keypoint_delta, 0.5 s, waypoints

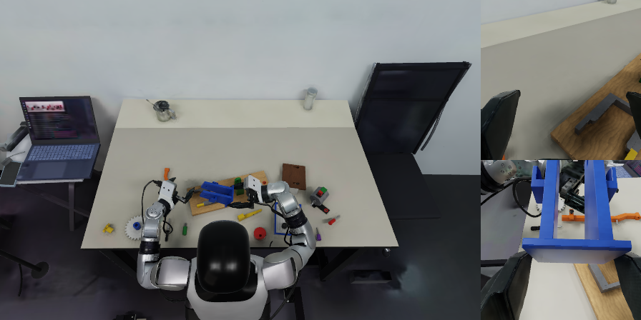R -12 872 453, -95 32 3, 3 0 100, 60. L -194 936 536, 46 24 85, 87 5 -49, 80. Camera 1068, 2 82 57, 100 -2 0

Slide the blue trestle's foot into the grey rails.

R502489502496484545495484464 L506471471494508496533479493
